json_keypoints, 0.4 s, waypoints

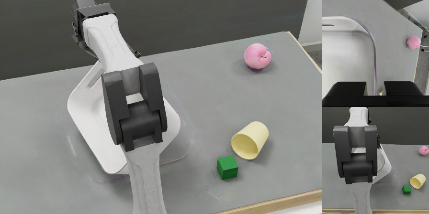R 338 -205 205, 13 -60 -79, -12 -80 59, 1. Camera -399 288 971, 58 -43 -70, -60 -80 0
{"arm": {"points": [322.5, -132.7, 299.7, 339.3, -196.7, 199.0, 336.7, -213.6, 211.6]}}

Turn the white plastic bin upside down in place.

{"arm": {"points": [334.7, -123.0, 304.8, 367.2, -209.2, 227.2, 368.9, -220.8, 243.4]}}
